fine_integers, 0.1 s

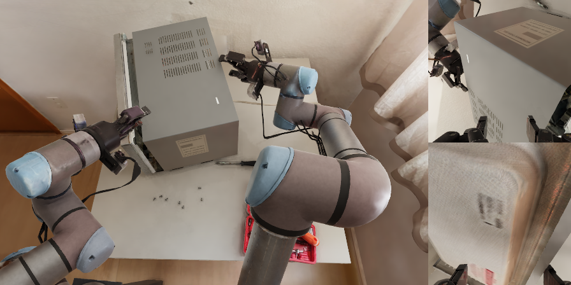R 802 -77 247, 47 83 -29, -13 40 91, 88. L 507 139 346, 78 -38 -50, -19 61 -77, 51. Camera 154 -111 915, 45 7 -89, 7 -100 -4
80183,-7674,24657,2234,21931,14900,8760,50687,13939,34571,-6918,21188,-9003,5119

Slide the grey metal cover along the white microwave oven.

80594,-8887,24215,2682,21647,15545,8760,50709,13927,34598,-6919,21181,-9012,5160
